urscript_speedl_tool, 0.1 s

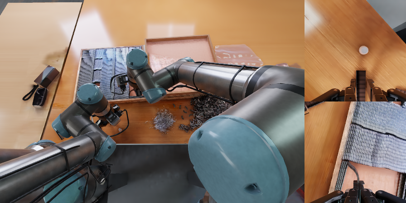R -98 726 406, -12 98 16, -28 -19 94, 4. L -221 772 245, 0 100 0, -68 0 -73, 25. Camera 787, -1 91 42, 100 2 0

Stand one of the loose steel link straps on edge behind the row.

speedl(in_tool([-0.008, 0.003, 0.009, 0.12, -0.04, 0.15]), a=5) # right
rq_move(255) # right
speedl(in_tool([0.000, 0.000, 0.004, 0.00, 0.00, 0.00]), a=5) # left
rq_move(182) # left
